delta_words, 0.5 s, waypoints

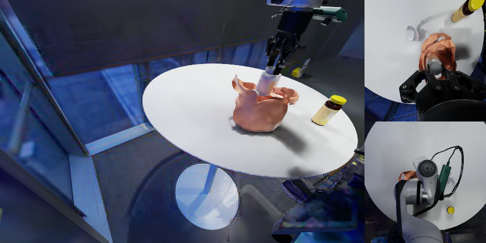R 324 171 510, -1 100 0, 17 1 -99, 41. Camera 342, 2 63 77, 100 -3 0

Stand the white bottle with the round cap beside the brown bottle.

R right 85 up 59 near 84 cw 20 tipright 1 close 40
